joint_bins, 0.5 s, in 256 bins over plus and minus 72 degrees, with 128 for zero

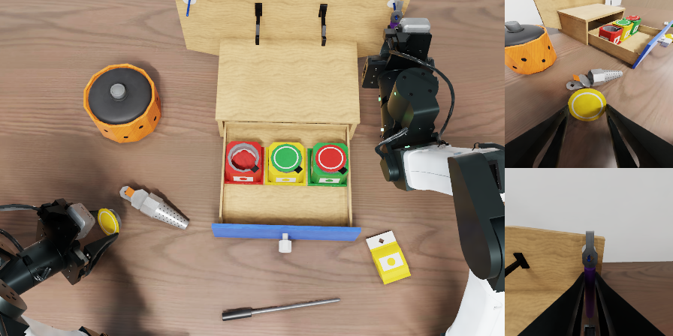R joints 13 116 51 60 13 1, 528 -181 166, 100 -4 -8, -4 -100 0, 14. L joints 49 101 33 -33 59 103, 230 302 50, 60 -62 -50, -72 -70 0, 51. Camera 11 34 915, 35 2 -94, 1 -100 -2

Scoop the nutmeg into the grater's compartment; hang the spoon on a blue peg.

128 132 133 127 128 128 0 128 128 128 128 128 128 132
